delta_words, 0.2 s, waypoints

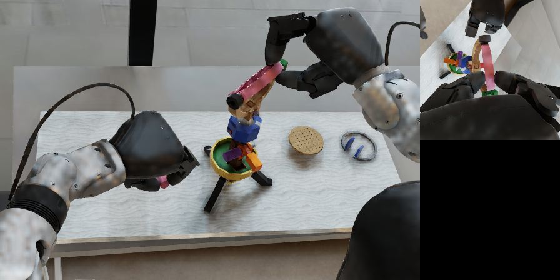R 149 463 493, -61 78 14, -59 -56 58, 11, tips -18 90 121, -16 109 113, -53 60 56. L 22 651 439, 17 95 25, 91 -25 33, 11, tips 1 73 125, 0 91 128, 42 40 58. Camera 780, 11 78 62, 99 -14 0

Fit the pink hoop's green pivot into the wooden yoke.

R right 0 tipaway 0 close 11t500500500i500500500m500500500 L left 5 down 20 away 9 tipaway 1 ccw 1 tipleft 10 close 11t500500500i500500500
